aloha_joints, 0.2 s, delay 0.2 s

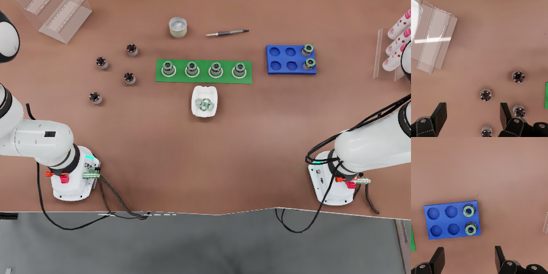R joints 1 3 -1 -96 2 98 4, 569 -515 401, -1 2 -100, -6 -100 -2, 64. L joints -3 9 -4 -91 4 98 -4, 606 480 389, -1 6 -100, -6 -100 -6, 64. Camera -238 3 1142, 31 -1 -95, 2 -100 1
[-0.060, 0.159, -0.073, -1.585, 0.067, 1.715, -0.065, 0.75, 0.014, 0.053, -0.023, -1.678, 0.030, 1.703, 0.068, 0.74]

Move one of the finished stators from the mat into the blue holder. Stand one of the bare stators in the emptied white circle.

[-0.073, 0.058, -0.110, -1.976, 0.021, 2.074, 0.152, 0.74, 0.122, -0.049, 0.086, -2.034, 0.016, 1.974, 0.044, 0.75]
